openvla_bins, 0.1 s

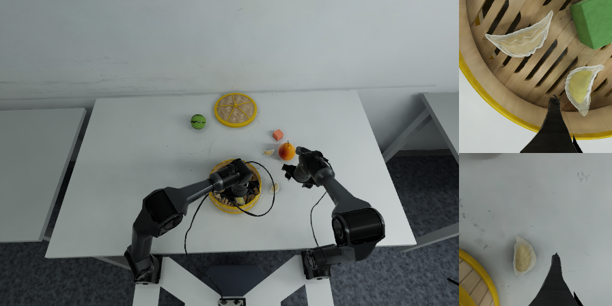R 263 107 986, 4 38 92, 88 43 -21, 54. L 39 166 970, 4 50 87, 94 -31 13, 53. Camera 996, -2 -52 -86

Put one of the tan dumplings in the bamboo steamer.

124 129 129 126 129 128 138 117 128 124 131 131 131 138
